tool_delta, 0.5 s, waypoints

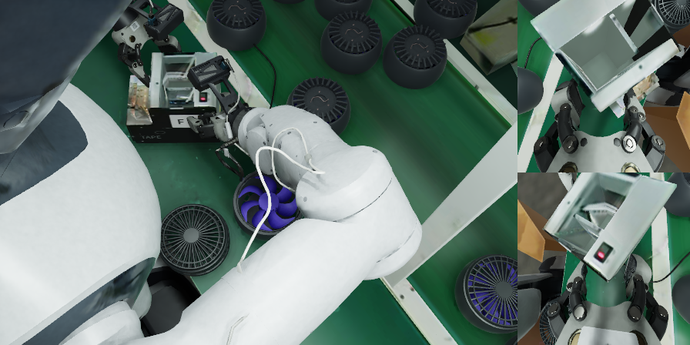R -101 910 524, -58 60 55, 78 20 59, 70. L -192 903 617, 50 75 -43, -58 -8 -81, 72. Camera 1025, 0 92 40, 100 0 0

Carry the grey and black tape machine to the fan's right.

R537476457501506501490 L569515490499506502489
